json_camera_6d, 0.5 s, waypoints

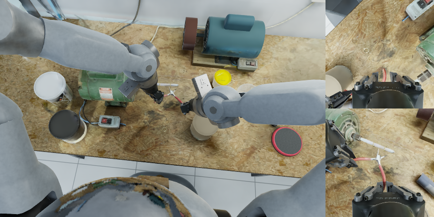R 80 -13 844, -24 -2 97, 91 -35 22, 9. L -24 -31 862, 14 33 93, -70 -63 33, 29. Camera 941, 0 -34 -94
{"right": {"position": [0.080, -0.013, 0.844], "rotation": [-0.334, -0.938, -0.096, 0.913, -0.347, 0.217], "gripper": 0.009}, "left": {"position": [-0.024, -0.031, 0.862], "rotation": [-0.696, 0.704, -0.140, -0.703, -0.630, 0.330], "gripper": 0.029}}

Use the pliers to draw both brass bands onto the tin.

{"right": {"position": [0.080, -0.013, 0.844], "rotation": [-0.334, -0.938, -0.095, 0.913, -0.347, 0.217], "gripper": 0.000}, "left": {"position": [-0.024, -0.031, 0.862], "rotation": [-0.696, 0.704, -0.139, -0.703, -0.630, 0.330], "gripper": 0.000}}
